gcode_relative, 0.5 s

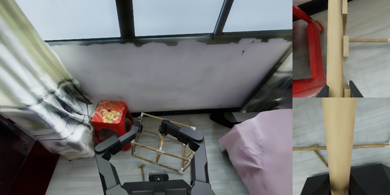R 532 -119 377, -14 7 -99, -30 -95 -2, 17. L 614 115 407, 58 -11 -81, -31 -95 -10, 20. Camera -62 58 1528, 69 -2 -73, -5 -100 -1

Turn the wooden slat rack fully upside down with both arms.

T1 G91 G1 X-0.7 Y-19.1 Z28.8 A6.8 B-2.1 C-1.1 S0.0
T2 G91 G1 X1.8 Y-25.9 Z59.3 A6.9 B-2.5 C-1.2 S0.0
